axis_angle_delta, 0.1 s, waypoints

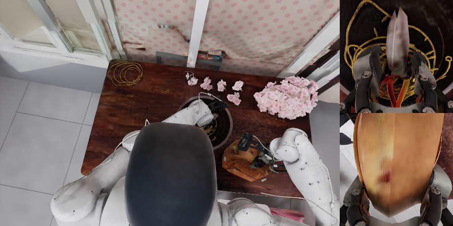R 235 -382 199, -6 19 -98, 88 -46 -14, 81. L 449 -197 44, 21 -29 -93, -81 -59 0, 44. Camera 61 -8 1225, 33 1 -95, 7 -100 1

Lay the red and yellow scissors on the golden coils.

right position: 0.0 0.1 0.0; gripper: 4.4
left position: 0.1 0.0 0.0; rotation: 0.80 -0.07 -0.60 0.1; gripper: 4.7
